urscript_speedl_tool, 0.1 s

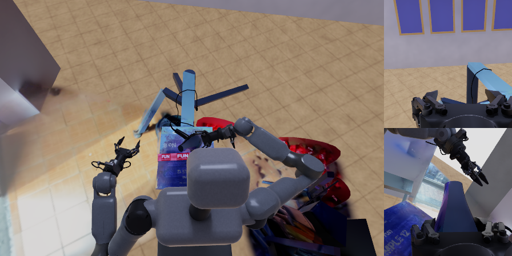R -8 1110 510, -92 35 -19, -35 -47 81, 73. L -318 1097 537, 23 27 94, 97 -1 -23, 89. Camera 1283, 1 88 48, 100 -1 0

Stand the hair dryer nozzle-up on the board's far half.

speedl(in_tool([-0.065, 0.101, -0.104, -0.53, 0.65, 0.48]), a=5) # right
rq_move(165) # right
speedl(in_tool([0.000, 0.000, 0.000, 0.00, 0.00, 0.00]), a=5) # left
rq_move(0) # left
